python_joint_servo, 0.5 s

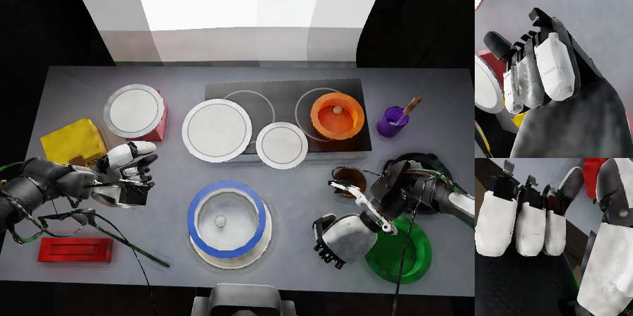R joints -51 -67 82 73 -83 125, 286 -195 11, -14 -14 -98, 72 -70 0, 17, tips 44 94 65, 46 49 71, 26 75 5, 39 74 -10, 51 73 -28. L joints 34 -41 61 -20 39 -74, 440 212 144, 81 -56 -16, -13 9 -99, 24, tips 19 -97 76, 19 -46 77, 18 -73 13, 35 -73 3, 51 -72 -7. Camera 150 -8 870, 36 4 -93, 2 -100 -4
right.servo_j([-0.897, -1.161, 1.423, 1.272, -1.443, 2.179])
right.gripper.move(0.017)
right.move_thumb(0.044, 0.094, 0.065)
right.move_index(0.046, 0.049, 0.071)
right.move_middle(0.026, 0.075, 0.005)
right.move_ring(0.039, 0.074, -0.010)
right.move_little(0.051, 0.073, -0.028)
left.servo_j([0.594, -0.720, 1.057, -0.357, 0.686, -1.286])
left.gripper.move(0.024)
left.move_thumb(0.019, -0.097, 0.076)
left.move_index(0.019, -0.046, 0.077)
left.move_middle(0.018, -0.073, 0.013)
left.move_ring(0.035, -0.073, 0.003)
left.move_little(0.051, -0.072, -0.007)

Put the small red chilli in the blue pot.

right.servo_j([-0.895, -1.161, 1.421, 1.268, -1.446, 2.182])
right.gripper.move(0.001)
right.move_thumb(0.044, 0.092, 0.065)
right.move_index(0.046, 0.051, 0.070)
left.gripper.move(0.028)
left.move_thumb(0.019, -0.096, 0.076)
left.move_index(0.019, -0.047, 0.077)
